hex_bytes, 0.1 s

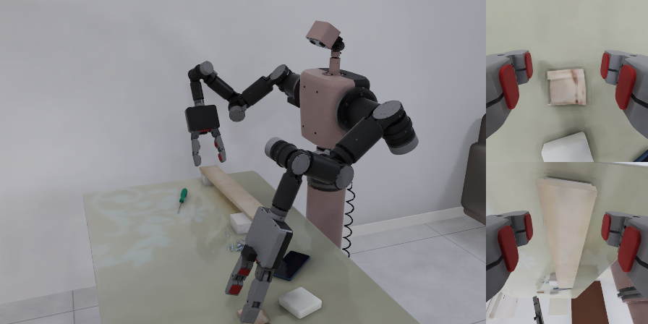R -148 767 2098, 20 88 -43, 92 -1 39, 105. L -10 804 1090, -36 93 -12, -31 0 95, 106. Camera 857, 0 34 94, 100 0 0

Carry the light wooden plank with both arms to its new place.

80080080080080080001D8148327F97F2802816007
